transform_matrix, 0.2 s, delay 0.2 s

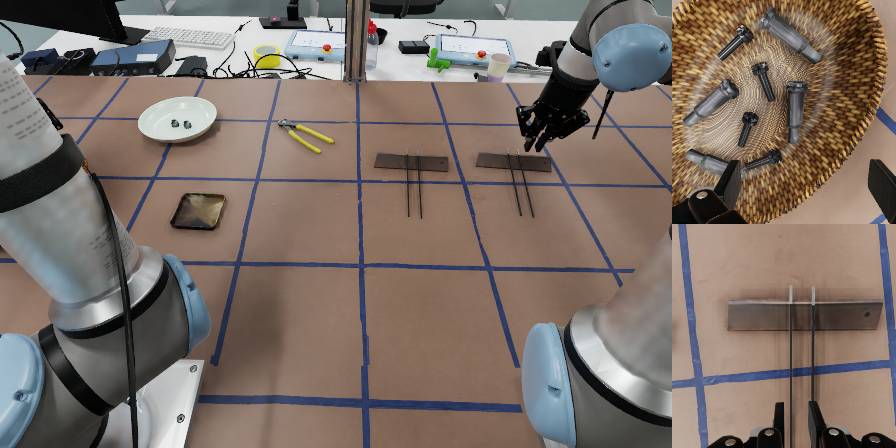R 544 -362 121, 12 -1 -99, -8 -100 0, 20. L 475 654 113, 0 0 -100, 67 -74 0, 88. Camera -90 41 591, 65 1 -76, 2 -100 1
right matrix: 0.989 -0.085 0.124 0.544 -0.085 -0.996 -0.007 -0.362 0.124 -0.004 -0.992 0.121; gripper: 0.020
left matrix: 0.738 0.675 0.001 0.475 0.675 -0.738 0.000 0.654 0.000 0.001 -1.000 0.113; gripper: 0.088

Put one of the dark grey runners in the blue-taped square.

right matrix: 0.989 -0.085 0.124 0.544 -0.085 -0.996 -0.007 -0.361 0.124 -0.004 -0.992 0.143; gripper: 0.089
left matrix: 0.738 0.675 0.001 0.475 0.675 -0.738 0.000 0.654 0.001 0.001 -1.000 0.113; gripper: 0.089
